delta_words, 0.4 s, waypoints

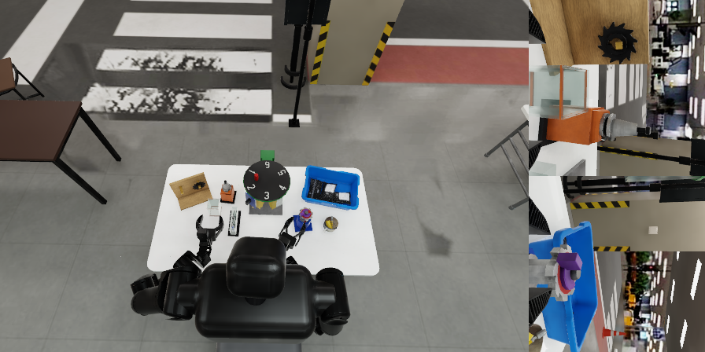R 188 1336 516, 51 3 86, 86 -2 -51, 53. L -264 1379 567, 5 18 98, 100 -1 -5, 89. Camera 1473, 1 86 51, 100 -1 0

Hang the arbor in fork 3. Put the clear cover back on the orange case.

R right 18 down 21 away 13 tipaway 2 cw 9 open 1 L close 1
